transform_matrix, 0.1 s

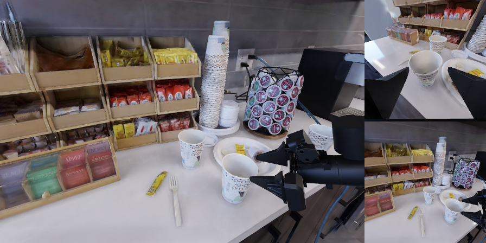R 312 227 119, 75 55 -38, 59 -81 -1, 83. Camera 99 537 417, 80 -38 -47, -43 -90 2
matrix: 0.317 0.586 0.746 0.312 0.214 -0.810 0.545 0.227 0.924 -0.013 -0.382 0.119; gripper: 0.083

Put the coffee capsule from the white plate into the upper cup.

matrix: 0.315 0.586 0.747 0.310 0.215 -0.810 0.545 0.226 0.924 -0.011 -0.381 0.132; gripper: 0.079
